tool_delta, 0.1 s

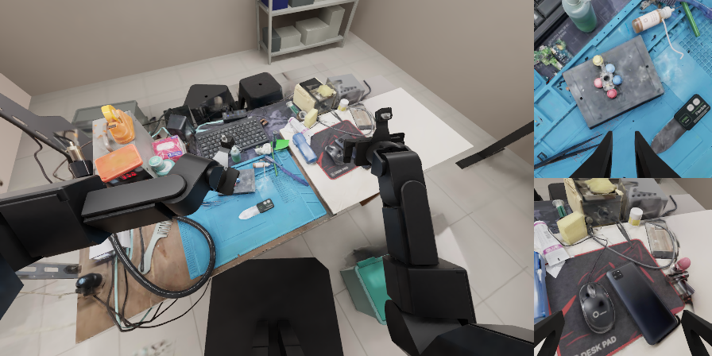R 283 407 347, 6 54 84, 99 -16 3, 99. L -111 458 242, 14 92 35, 94 -2 -34, 18. Base. Camera 565, 0 87 48, 100 0 0

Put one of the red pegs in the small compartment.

R500500500500500500500 L500498517503489491501 B500500500
